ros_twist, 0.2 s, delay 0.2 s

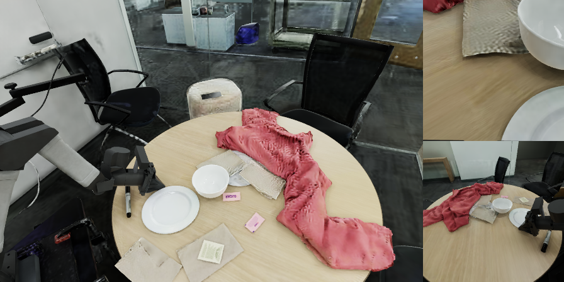R 468 121 11, 86 -13 -49, -16 -99 -1, 0. Camera 345 -495 689, 38 68 -63, 84 -54 -8

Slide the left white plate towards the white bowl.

twist: {linear: {x: -0.011, y: -0.030, z: 0.000}, angular: {x: 0.02, y: -0.01, z: 0.03}}
gripper: {position: 0.000}
